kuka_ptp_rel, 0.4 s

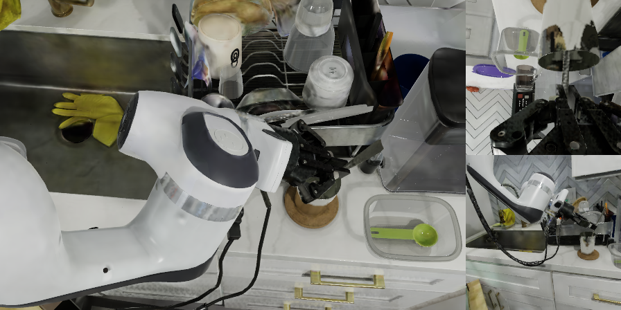R joints 10 3 -28 -126 -99 158 116, 630 -217 383, 59 -59 -54, 71 71 0, 11. Camera 313 -261 963, 35 29 -89, 64 -77 1

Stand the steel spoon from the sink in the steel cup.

PTP_REL {A1 0.00, A2 -0.09, A3 0.05, A4 -0.12, A5 0.26, A6 -0.04, A7 -0.26}
GRIP(44.5)
